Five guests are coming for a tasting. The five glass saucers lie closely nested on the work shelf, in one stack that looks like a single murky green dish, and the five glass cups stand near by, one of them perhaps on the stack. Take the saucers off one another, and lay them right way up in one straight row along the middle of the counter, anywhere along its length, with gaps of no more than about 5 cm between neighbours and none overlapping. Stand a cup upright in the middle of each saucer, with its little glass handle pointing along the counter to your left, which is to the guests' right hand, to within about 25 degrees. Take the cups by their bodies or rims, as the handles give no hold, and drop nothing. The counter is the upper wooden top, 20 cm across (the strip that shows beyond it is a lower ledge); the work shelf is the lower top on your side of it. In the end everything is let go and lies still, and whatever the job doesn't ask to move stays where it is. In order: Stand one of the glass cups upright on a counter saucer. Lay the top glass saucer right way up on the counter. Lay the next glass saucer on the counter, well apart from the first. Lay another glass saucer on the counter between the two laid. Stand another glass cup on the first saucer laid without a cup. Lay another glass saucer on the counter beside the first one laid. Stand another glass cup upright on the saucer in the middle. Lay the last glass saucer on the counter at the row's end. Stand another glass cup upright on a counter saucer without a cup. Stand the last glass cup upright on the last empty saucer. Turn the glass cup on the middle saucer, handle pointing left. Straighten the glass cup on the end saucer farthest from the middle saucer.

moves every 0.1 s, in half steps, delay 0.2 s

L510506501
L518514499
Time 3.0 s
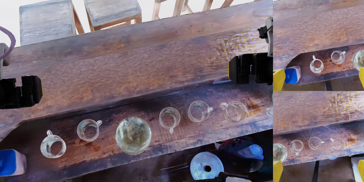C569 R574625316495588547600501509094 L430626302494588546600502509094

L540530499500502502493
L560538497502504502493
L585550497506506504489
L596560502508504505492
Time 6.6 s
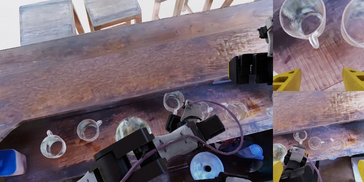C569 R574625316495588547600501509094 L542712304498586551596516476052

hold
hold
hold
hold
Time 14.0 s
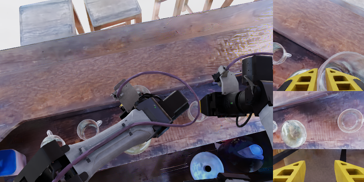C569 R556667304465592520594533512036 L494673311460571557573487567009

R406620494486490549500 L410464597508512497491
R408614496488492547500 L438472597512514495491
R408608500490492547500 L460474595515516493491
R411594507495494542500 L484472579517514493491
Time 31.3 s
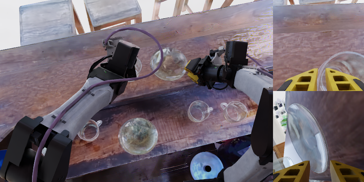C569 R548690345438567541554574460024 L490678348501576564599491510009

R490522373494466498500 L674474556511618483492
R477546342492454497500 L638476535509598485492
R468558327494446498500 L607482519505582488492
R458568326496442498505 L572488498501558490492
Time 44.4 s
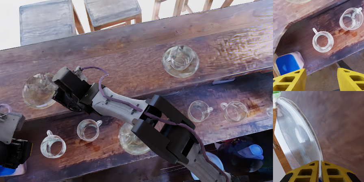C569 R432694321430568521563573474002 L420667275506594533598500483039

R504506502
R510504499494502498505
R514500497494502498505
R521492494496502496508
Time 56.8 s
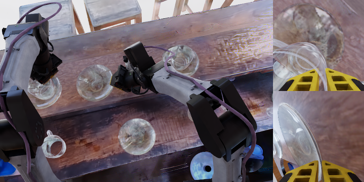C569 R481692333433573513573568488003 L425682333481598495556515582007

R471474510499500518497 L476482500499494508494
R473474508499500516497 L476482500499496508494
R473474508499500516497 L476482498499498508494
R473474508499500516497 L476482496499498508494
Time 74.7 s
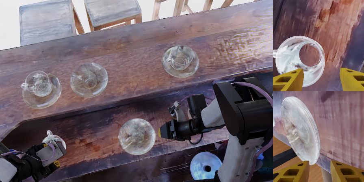C569 R526724293428569493569573503026 L428712272524591535558515420046

R492494505
R492494505
R492494505
R492494503
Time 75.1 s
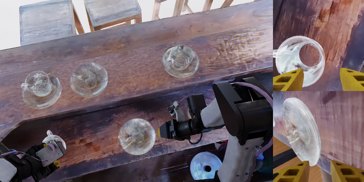C569 R526724293428569494568573505026 L428712272524591535558515420046

R494494503
R496494506
R496494506
R496496504
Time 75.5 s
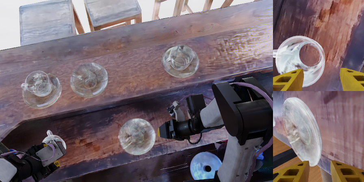C569 R525724293427569493568573505026 L428712272524591535558515420046

hold
hold
hold
hold
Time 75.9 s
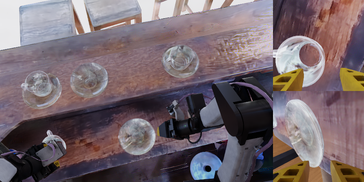C569 R525723294427568494567574505026 L428712272524591535558515420046

R494510498
R488522495
R482528495
R481528492
R484520497
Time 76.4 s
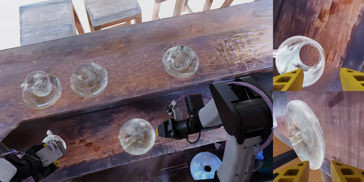C569 R523724294426567493567574506026 L428712272524591535558515420046

R488512501
R496510500500504498492
R500510498500504498492
R504510494498502496495
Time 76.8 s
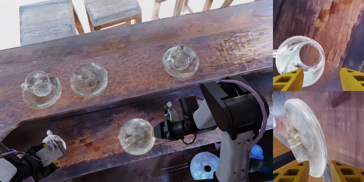C569 R520726294426566493566575507025 L428712272524591535558515420046

R507510491
R507510491
R507510491
R507510491
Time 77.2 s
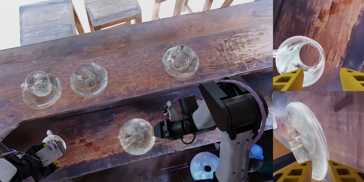C569 R520726294425566494566575507019 L428712272524591535558515420046

R507510493
R504506496
R502504500
hold
R502500500500500500481
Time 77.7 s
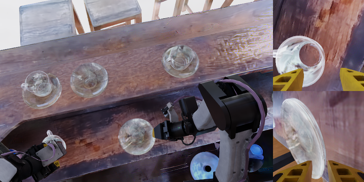C569 R520727293426567494567574506019 L428712272524591535558515420046

R502500500500500500481
R500500500500500500494
hold
hold
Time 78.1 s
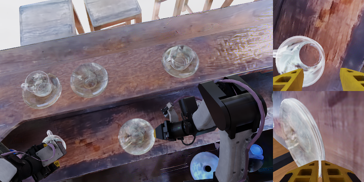C569 R520727293427568494567574506002 L428712272524591535558515420046

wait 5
R495490508504500502498
R489480515508500503498
R487466513508500503498
R485452513508500503498
R487448513506500504498
R489450511503502506498
R494442505
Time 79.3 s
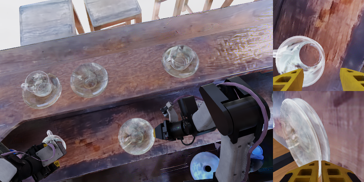C569 R520726293427569494568573507002 L428712272524591535558515420046

R496430500
R500400496502506504498
R505382490502510504498
R511366483498516504498
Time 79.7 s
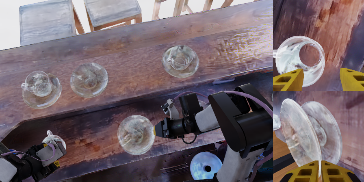C569 R519719294427568496568573507002 L428712272524591535558515420046

R516362479494520503498
R515364487488530503498
R512368495484536501498
R504386530484546501498
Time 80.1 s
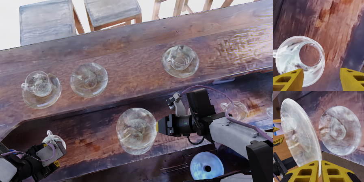C569 R520696293426567505567574507002 L428712272524591535558515420046

R493396562488552503498
R484430595492562503498
R476454616496568504498
R470482644502574504498
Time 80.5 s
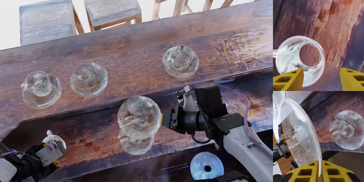C569 R522681296428568515567573491002 L428712272524591535558515420046

R468496668509582507498
R468498672517578509498
R468492670525574512498
R469476654531560513498
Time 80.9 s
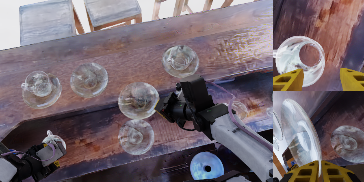C569 R519687310442576529563565458002 L428712272524591535558515420046

R475476632531552511498
R484476597525536510498
R490476571521526508498
R496472552518516505498
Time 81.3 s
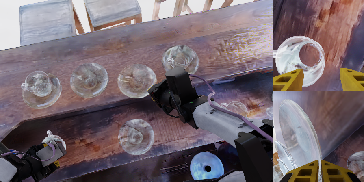C569 R515692325450574545551567447002 L428712272524591535558515420046

R495470542516512505498
R495468536514508505498
R493468534514508505498
R493468532514506503498
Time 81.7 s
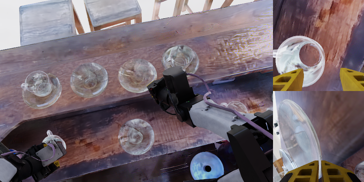C569 R514693329452572551546570445002 L428712272524591535558515420046

R493468534514506503498
R492468529514504503498
R490470523512502505498
R491476515510500505498
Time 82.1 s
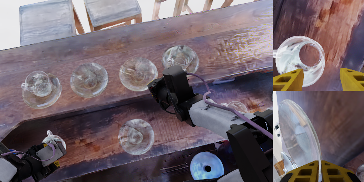C569 R515693331454571553545570445002 L428712272524591535558515420046

R493482509508498505498
R493486507506498502498
R496488504
R496490502
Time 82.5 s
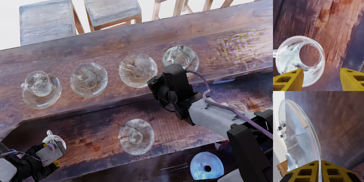C569 R514691333454569556544572446002 L428712272524591535558515420046

R498494500
R498494500
R498494500
R498496500
R498496500
R500496500
R500496500
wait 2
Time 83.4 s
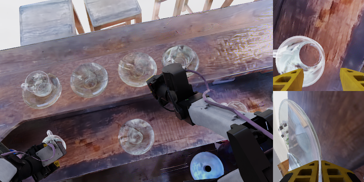C569 R514690334454568556544573447002 L428712272524591535558515420046

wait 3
R498506502 L502506502500498500500
R498510504498500500498 L502512504500496500500
R495520508 L505528510500494500500
R493528509496502500498 L511544513498490498500
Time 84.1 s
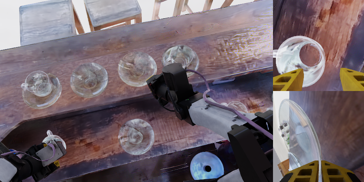C569 R514689334453568557544573448002 L428712272524590535558516420046

R495536508 L517556515498492496490
R498538504494500500498 L512558521500492500491
R498532500494500500498 L502546522504492504492
R498524498 L496534520503492506500
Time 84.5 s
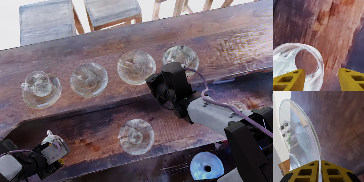C569 R513690335453567557543574449002 L431718274526590534559513420040

R500520498494502500514 L489518515503492506485
R500520496494502500514 L491510509502494504486
R502522494494502500512 L496506502500494502480
R507530487490502497500 L500506496498496500487
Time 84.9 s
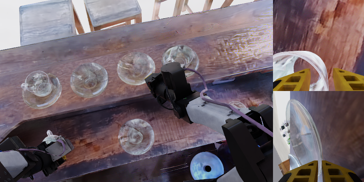C569 R512690336453566558543575450009 L431723277524590536560515421025

R512528479486502495505 L500506494498496500486
R516522475486502495500 L503508492496496498491
R519512469488500495508 L505508490496496498492
R523502466488500495506 L507508487494498498493
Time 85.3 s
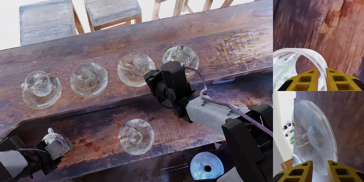C569 R512690337452565559542576451018 L430723278523590538560518422008

R525496462490500497500 L507500487494498498493
R527496462492498497500 L507490487494498498493
R533510442490488495500 L507464487494496498493
R536522425491476493500 L507438489494496498493
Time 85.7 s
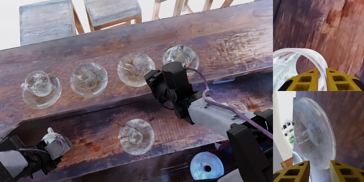C569 R512687335451565558542576451024 L430723278522590538560518422008

R545538395491458493500 L504398498498492498493
R544550375495442494500 L504374502498490496493
R542576357495422494500 L508350505498484494493
R537596346496408496500 L516340501495480490493
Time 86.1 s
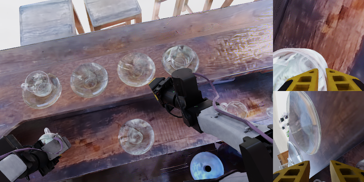C569 R517688326445566552548575455024 L430713278519591538562518424008

R530612358498400498505 L524336496491476487493
R525624366498398502505 L527336494489472485493
R513618387500408504500 L538356505491466487493
R504602406501418508500 L547372520493462489493
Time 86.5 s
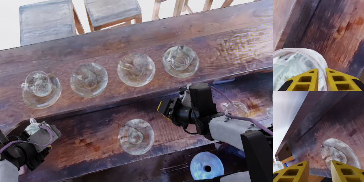C569 R525703308433569526565572475028 L429687281515590541569521430008

R491570443507438511500 L565408543495458492493
R483550462507454511500 L569432566497452494493
R483530468503472508500 L579462595500444496493
R482518470499484508500 L581480619504436500493
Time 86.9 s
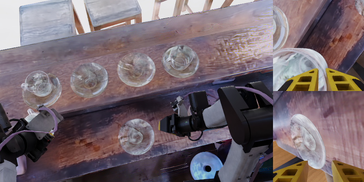C569 R526720298429570501570571496029 L436670285514591539576516436008

R486506473498490506500 L583486643514430503493
R492502475494494505500 L583482659522426504493
R498500474492496505500 L584474671530422504493
R500502470490496503500 L590470676532422503493
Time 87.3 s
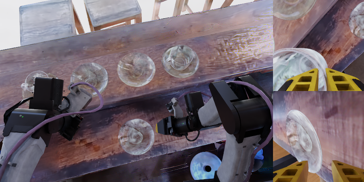C569 R524724298427569498568573507029 L457672298506596529586510450008

R500502470488498503500 L594472672532422501493
R500502470488498503500 L597476664528422500493
R500502470488498503500 L600480653526424500493
R502504472488498501500 L601484639522426502493
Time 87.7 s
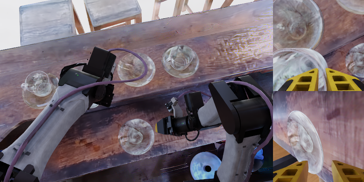C569 R523724298427568498568573508029 L474675321493595532597515478008

R502504478490498501500 L593492614518430503493
R503502486 L583500593512436505493
R502500494 L559504561507446507493
L541504539505456508493
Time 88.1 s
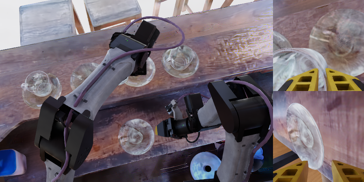C569 R523724295426567494567574506029 L493677342484593534599514507008

L513500513503468510493
L498496502503480512493
L484488495503488512493
L482482501505492510493
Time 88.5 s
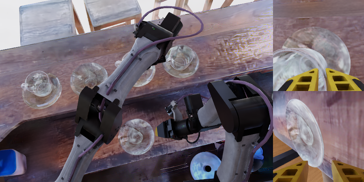C569 R524725294426567493567574505029 L507682352478592532595512529008

L485480507507496509493
L489480511509498509493
L489482513509498507493
L491482513509498507493
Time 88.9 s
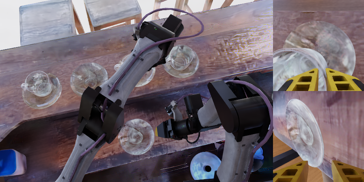C569 R524725294426567493567574505029 L506682350475593529594515532008

L493484511507500507493
L495488508506500504493
L496496504
hold
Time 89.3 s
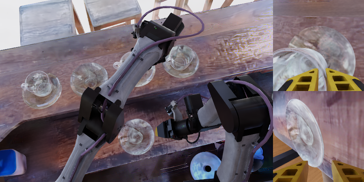C569 R524725294426567493567574505029 L505680352473591532593516533008

L498502498
L500504496
L500504496
L500504496
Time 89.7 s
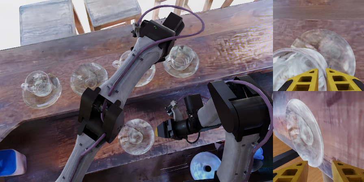C569 R524725294426567493567574505029 L504679352472590533593516534008

hold
hold
hold
L502496500
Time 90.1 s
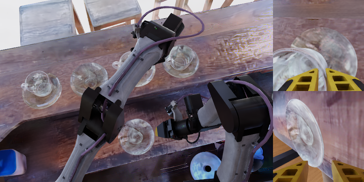C569 R524725294426567493567574505029 L504680352472590532593517534008

L502496502
L502494502
L502494502
L502496502
L502494502
L502496502
L502496500
R496512500 L508500503
R492522499502500498500 L514504505
R484528499502502498496 L521514510
R478530496 L525534512
R476524496500502498490 L517548507494500503493
R480522496498504498493 L506552500490498505493
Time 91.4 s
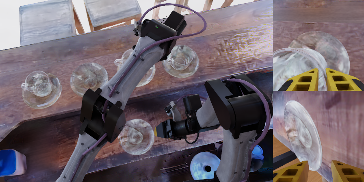C569 R522727294426566493566575506027 L507678354474590536593514533008

R490516497498504496493 L497538492490498505493
R496514498498504496500 L493520491492498503493
R502512498498504496500 L493512491494498503493
R502512496496504496500 L495512494496498502493
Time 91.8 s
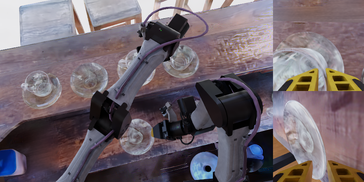C569 R519728294425566494565575507017 L509683356474590535593515532008

R505512492497504494500 L496516496496496502493
R505512492497502494500 L496518496496496502493
R505510492496502496500 L496516496
R503508492 L498512498
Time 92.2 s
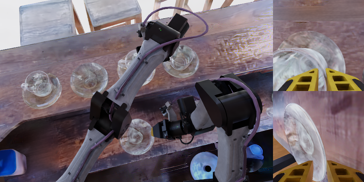C569 R519728295425566495565575507016 L509683355473590534593515532008

R502506494 L498506498
hold
hold
R500498500500500500483
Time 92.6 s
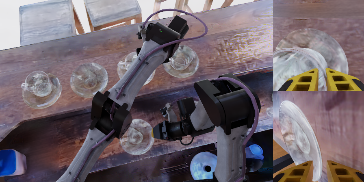C569 R519730294426567494567574505016 L508685354472590532593517533008

R500498500500500500483
hold
hold
hold
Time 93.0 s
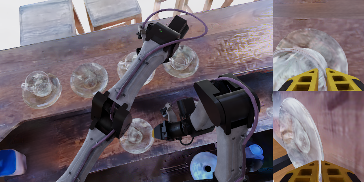C569 R519729294425566494566575505002 L508685354472590532593517534008

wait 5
R495490508504500500498 L500506502
R489480513508500501498 L500514500
R487468513508500501498 L500512500
R485456511506500502498 L500514500
R485450509503500506498 L500508500500502500527
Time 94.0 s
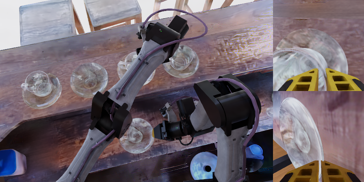C569 R519729294427568495568573506002 L508685355472590532593517534008

R483448507501498510498 L502508500498502498527
R492438503501500512498 L506502500502502496520
R498428500499500512498 L508492501504502494500
R518406501501508512498 L511476493513502491500
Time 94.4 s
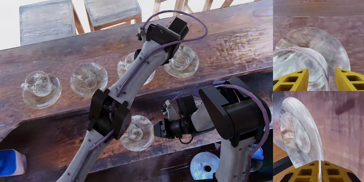C569 R519724295429571497570571507002 L508687354471590532593518533033

R536392503501514512498 L518442495523500484500
R566386501499524512498 L525412494536500477506
R585390495497528512498 L536398501544500472506
R601396486493532511498 L536416501538502477500
